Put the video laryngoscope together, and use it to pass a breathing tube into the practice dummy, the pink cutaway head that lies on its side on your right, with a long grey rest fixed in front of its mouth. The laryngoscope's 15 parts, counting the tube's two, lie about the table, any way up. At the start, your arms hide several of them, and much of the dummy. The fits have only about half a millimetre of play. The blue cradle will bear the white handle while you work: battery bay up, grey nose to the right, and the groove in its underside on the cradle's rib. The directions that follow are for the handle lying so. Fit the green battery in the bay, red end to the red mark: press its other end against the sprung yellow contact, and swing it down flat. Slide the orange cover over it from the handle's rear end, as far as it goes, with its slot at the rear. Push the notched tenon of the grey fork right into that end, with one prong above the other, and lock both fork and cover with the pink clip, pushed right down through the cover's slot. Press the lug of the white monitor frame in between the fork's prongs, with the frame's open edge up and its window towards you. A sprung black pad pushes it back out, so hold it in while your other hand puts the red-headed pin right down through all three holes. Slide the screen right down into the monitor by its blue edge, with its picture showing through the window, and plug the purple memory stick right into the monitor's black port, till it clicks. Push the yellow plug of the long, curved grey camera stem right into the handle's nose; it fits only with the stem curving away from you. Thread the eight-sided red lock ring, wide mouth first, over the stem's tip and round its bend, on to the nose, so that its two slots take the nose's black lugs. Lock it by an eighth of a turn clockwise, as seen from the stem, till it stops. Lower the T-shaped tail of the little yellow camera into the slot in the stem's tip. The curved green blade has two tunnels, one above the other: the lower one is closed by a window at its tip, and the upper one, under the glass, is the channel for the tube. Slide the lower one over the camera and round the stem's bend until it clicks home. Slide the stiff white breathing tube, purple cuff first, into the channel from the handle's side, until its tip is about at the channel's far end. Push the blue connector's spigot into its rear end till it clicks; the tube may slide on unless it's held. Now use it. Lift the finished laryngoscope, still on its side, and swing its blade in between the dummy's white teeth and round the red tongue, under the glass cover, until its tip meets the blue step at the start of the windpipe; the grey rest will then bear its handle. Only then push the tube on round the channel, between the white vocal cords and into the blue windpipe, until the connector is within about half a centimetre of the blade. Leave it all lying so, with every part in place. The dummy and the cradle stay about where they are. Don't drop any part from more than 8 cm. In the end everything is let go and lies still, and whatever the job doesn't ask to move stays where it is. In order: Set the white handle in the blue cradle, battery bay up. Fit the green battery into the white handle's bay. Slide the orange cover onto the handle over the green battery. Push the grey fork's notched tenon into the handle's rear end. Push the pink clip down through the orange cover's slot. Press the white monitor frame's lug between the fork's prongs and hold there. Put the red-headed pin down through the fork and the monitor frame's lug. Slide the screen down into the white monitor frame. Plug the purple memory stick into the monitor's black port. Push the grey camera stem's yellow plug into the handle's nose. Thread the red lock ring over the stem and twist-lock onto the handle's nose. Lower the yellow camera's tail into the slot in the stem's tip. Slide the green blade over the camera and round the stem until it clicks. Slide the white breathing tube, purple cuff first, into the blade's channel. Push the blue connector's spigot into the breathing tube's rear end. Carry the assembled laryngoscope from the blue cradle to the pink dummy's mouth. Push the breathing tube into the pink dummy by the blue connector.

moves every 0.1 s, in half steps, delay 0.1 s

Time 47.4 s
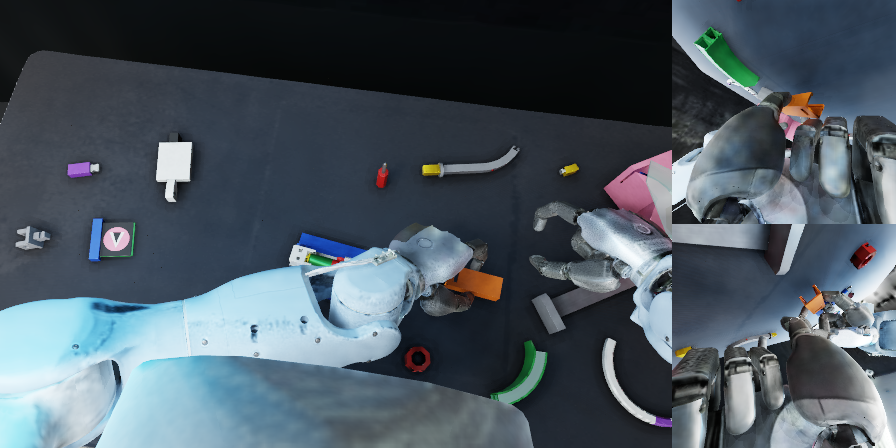C571 R574677306451586512474499403039e610572238 L550681293549586488524500597027e437626258

hold
hold
hold
L476486505
L452472507
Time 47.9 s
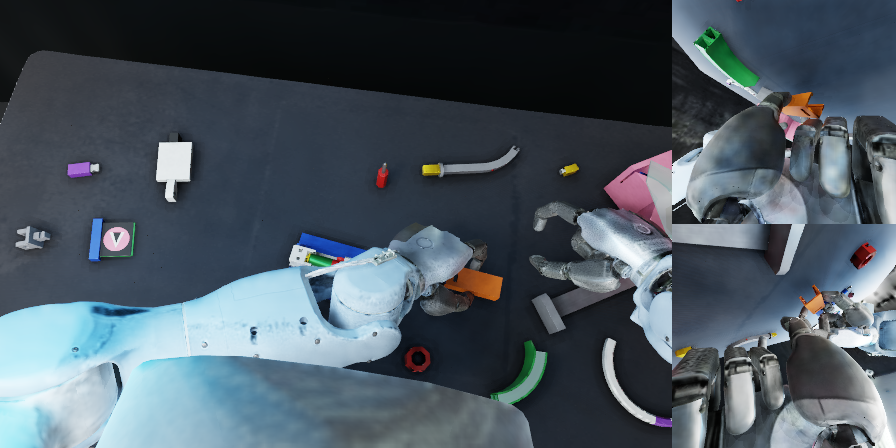C571 R574677306451586512474499403039e609571238 L550681293549586488524500597027e435626258

R475488506498496499500 L421456515
R449476514498490499500 L401442518
R419464524497486498500 L392440521
R401458528497482498500 L391440518
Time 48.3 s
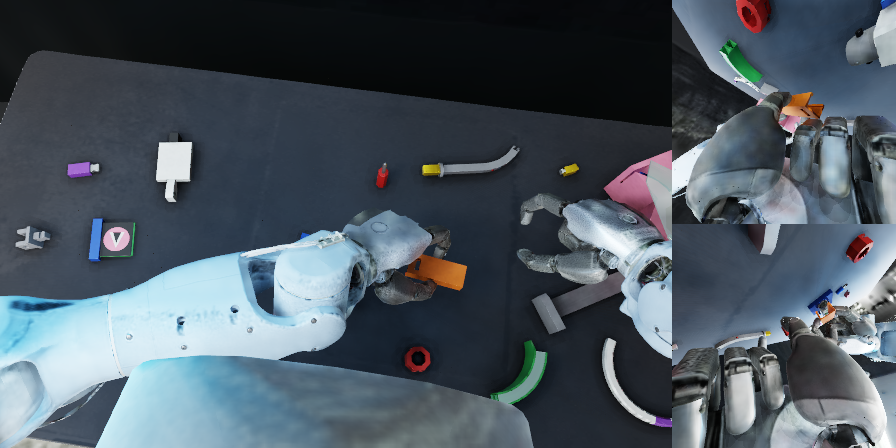C571 R567674309451587509479498402039e607569241 L533671295549586487525500597027e419620257

R389466531498480496500 L393444519
R389480531496480495500 L392450521
R384494531495480496500 L386464522
R383504532497480498500 L383476522
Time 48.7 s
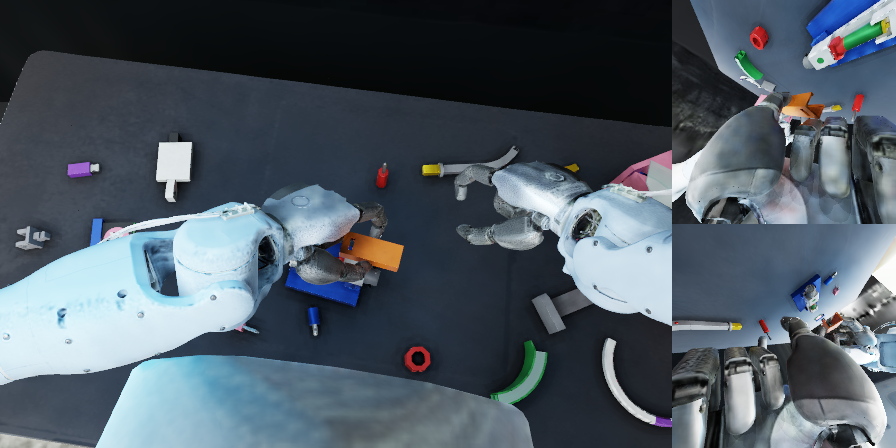C571 R543668316453588500493496400039e596565251 L511659299549586487525500597027e400611251

R382508531497478498500 L380488522
R382508531498478496500 L379496524
R379508531496480495500 L389512524500500500490
R382508531495480496500 L402522521
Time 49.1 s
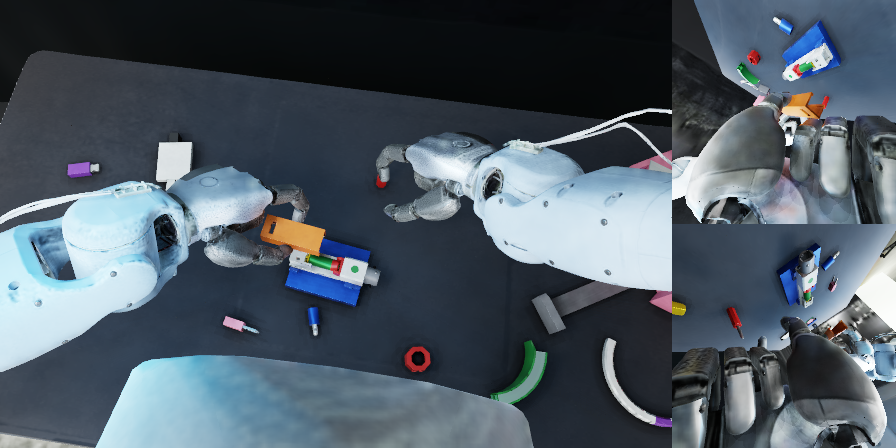C571 R518669323455589491508494400039e581569262 L486657303549586487525500597027e387603242

R386512529497480498500 L434550515
R390518527497480498500 L460574513
R420534517497486498500 L491586506501502498490
R447550510498490499500 L508588503
